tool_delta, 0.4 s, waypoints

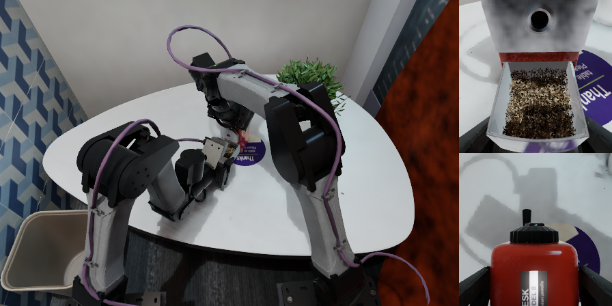R 12 611 565, 24 88 42, 87 0 -49, 64. L -31 693 493, 46 36 81, 87 1 -50, 57. Camera 718, -1 81 59, 100 1 0

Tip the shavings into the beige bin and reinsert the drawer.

R496501500500499499495 L493500473500499500490
